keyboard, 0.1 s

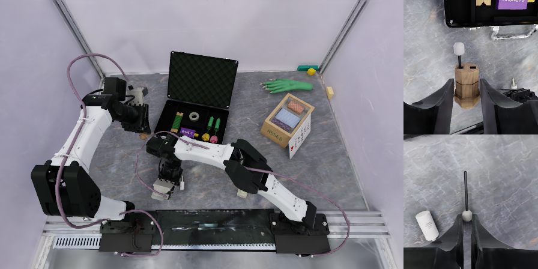R -146 839 254, -24 84 -48, -96 -13 26, 10. L -234 699 423, 29 88 37, 95 -21 -24, 30. Camera 859, -2 87 50, 100 3 0

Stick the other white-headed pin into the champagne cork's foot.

R> r5 x10 L> x30
